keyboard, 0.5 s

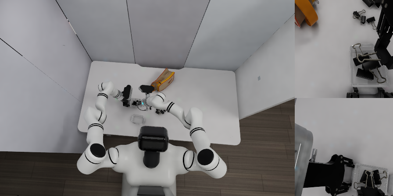R -85 1205 353, -45 88 16, 90 44 9, 31. L -146 1259 384, 33 94 -2, -12 2 -99, 39. Camera 1276, 0 95 32, 100 0 0

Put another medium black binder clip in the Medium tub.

R> a4 f4 z15 L> x39
